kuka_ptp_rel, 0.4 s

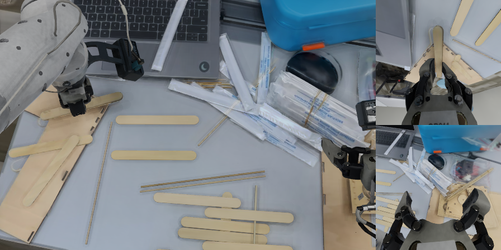R joints -99 -79 94 -128 -77 -5 66, 454 -235 144, 81 13 -58, 16 -99 0, 126. L joints 4 -79 49 -42 -2 -45 -39, 543 226 40, 0 0 -100, -95 -30 0, 15. Camera 116 29 1023, 37 1 -93, 2 -100 0

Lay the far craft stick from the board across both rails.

L: PTP_REL {A1 -1.07, A2 -0.11, A3 -4.60, A4 -6.78, A5 -16.89, A6 23.68, A7 -12.10}
L: GRIP(7.8)
